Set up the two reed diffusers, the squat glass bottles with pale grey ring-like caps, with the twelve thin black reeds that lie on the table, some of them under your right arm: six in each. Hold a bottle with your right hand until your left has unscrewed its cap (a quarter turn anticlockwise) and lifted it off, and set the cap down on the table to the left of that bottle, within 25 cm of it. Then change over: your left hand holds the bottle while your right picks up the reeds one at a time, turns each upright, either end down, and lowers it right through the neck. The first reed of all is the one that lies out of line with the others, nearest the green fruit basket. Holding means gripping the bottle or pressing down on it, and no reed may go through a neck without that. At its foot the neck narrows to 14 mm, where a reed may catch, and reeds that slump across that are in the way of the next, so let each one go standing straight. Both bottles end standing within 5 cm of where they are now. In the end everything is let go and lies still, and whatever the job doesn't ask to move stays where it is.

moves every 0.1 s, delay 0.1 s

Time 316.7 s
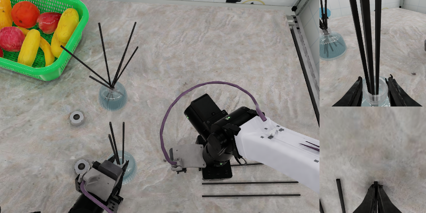C563 R543678295502600501491499600003 L492661292544518588589503455028

R511511471487502494500
R511511471487502494500
R511511471487502494500
R508498476490502496506
R504484481493502498500
R501471486496503500500
R498458492500503502500
R488443492500503508500
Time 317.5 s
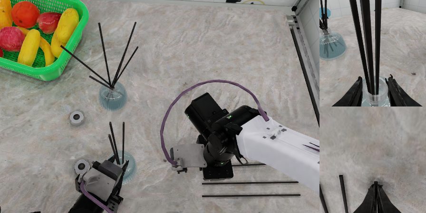C563 R543673296500600504491496600003 L492661292544518588589503455028

R482437485498503511500
R474435475495502516500
R468436468492501520500
R466438465491501523500
R466438466491501525500
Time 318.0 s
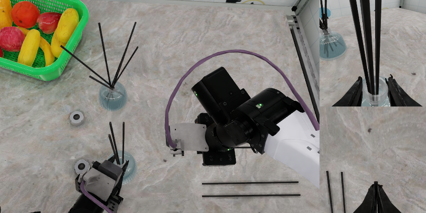C563 R531648299478597514492484598003 L492661292544518588589503455028

R468438465491500526500
R469438466492500527500
R471439466492499528500
R473440466493499528500
R476441467493498529500
